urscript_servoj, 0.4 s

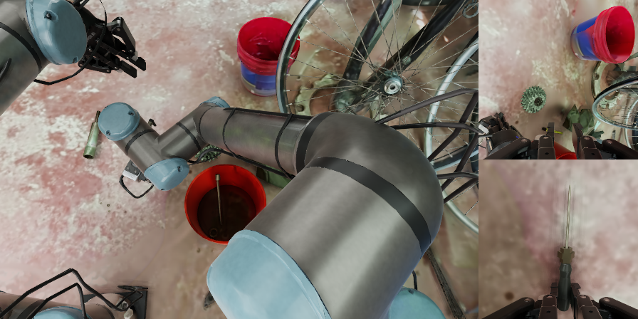R joints 132 -56 97 -134 -99 70, 420 190 19, 15 -8 -99, 48 88 0, 17. L joints 78 -91 101 -110 -123 158, 507 193 327, 3 -57 -82, 12 -81 57, 25. Camera 78 5 765, 42 -4 -91, -5 -100 2
servoj([2.3004, -0.9830, 1.6915, -2.3337, -1.7284, 1.2289]) # right
rq_move(204) # right
servoj([1.3658, -1.5806, 1.7624, -1.9281, -2.1495, 2.7577]) # left
rq_move(183) # left

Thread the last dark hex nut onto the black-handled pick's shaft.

servoj([2.3005, -0.9773, 1.6928, -2.3402, -1.7288, 1.2288]) # right
rq_move(254) # right
rq_move(182) # left
